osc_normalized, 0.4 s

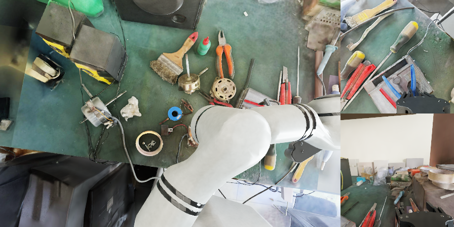R 421 -330 148, 93 24 -27, 25 -97 0, 64. L 326 -25 58, 0 0 -100, -74 67 0, 12. Camera 235 240 692, 5 0 -100, 31 -95 2

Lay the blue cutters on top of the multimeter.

[0.000, 0.000, 0.000, 0.000, 0.000, 0.000, -1.00, -0.001, -0.002, -0.030, 0.007, -0.004, -0.001, 0.22]
